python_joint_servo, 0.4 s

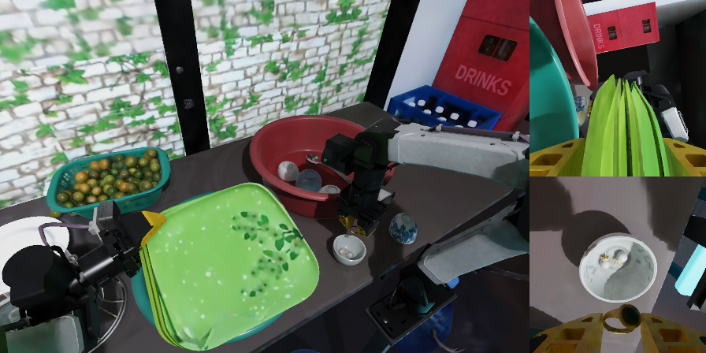R joints 14 72 54 -76 0 91, 170 -266 121, -6 -1 -100, -97 -23 6, 23. L joints -5 85 26 71 73 -92, 283 128 238, 21 -98 6, -17 2 99, 47. Camera -87 117 651, 65 -36 -67, -48 -88 0
right.servo_j([0.241, 1.255, 0.946, -1.328, 0.001, 1.589])
right.gripper.move(0.023)
left.servo_j([-0.079, 1.489, 0.461, 1.235, 1.272, -1.612])
left.gripper.move(0.047)

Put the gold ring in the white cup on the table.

right.servo_j([0.249, 1.207, 0.824, -1.195, -0.001, 1.605])
right.gripper.move(0.019)
left.gripper.move(0.002)
